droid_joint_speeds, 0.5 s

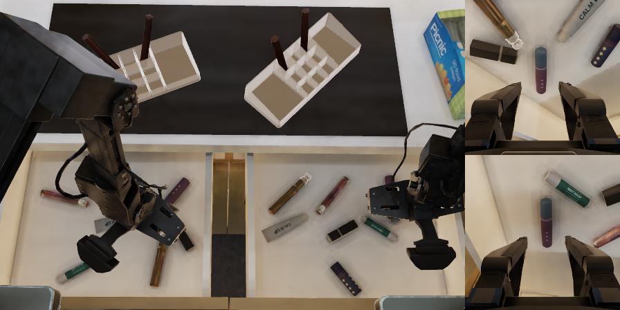R joints -4 56 44 12 -23 162, 275 -330 -79, 19 -10 -98, -2 99 -11, 45. L joints -38 56 39 -18 -24 -162, 261 117 -80, 28 -8 -96, 59 80 10, 44. Camera -13 -8 810, 39 -1 -92, 1 -100 2

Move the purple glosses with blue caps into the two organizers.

[-0.02, 0.01, -0.01, -0.02, 0.00, 0.01, 0.32, 0.00, 0.01, -0.01, 0.00, 0.00, 0.00, 0.33]
